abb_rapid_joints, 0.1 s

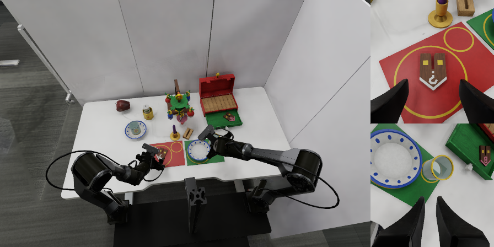R joints 53 78 -41 -35 47 34, 233 -153 149, 48 -6 -87, 58 -73 37, 16. L joints -46 92 -10 -18 -35 7, 235 139 51, 62 -34 -71, -48 -88 0, 64. Camera -181 10 975, 55 -2 -84, -7 -100 -1
T_ROB_R: MoveAbsJ [53.5,78.3,-41.2,-35.3,47.2,33.7], vmax, fine, tool0;
T_ROB_R: g_MoveTo 15.9;
T_ROB_L: MoveAbsJ [-46.1,92.3,-9.8,-18.0,-34.7,7.2], vmax, fine, tool0;
T_ROB_L: g_MoveTo 64.3;

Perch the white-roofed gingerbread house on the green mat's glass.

T_ROB_R: g_MoveTo 16.4;
T_ROB_L: MoveAbsJ [-46.3,96.0,-11.6,-19.1,-36.4,6.8], vmax, fine, tool0;
T_ROB_L: g_MoveTo 63.6;
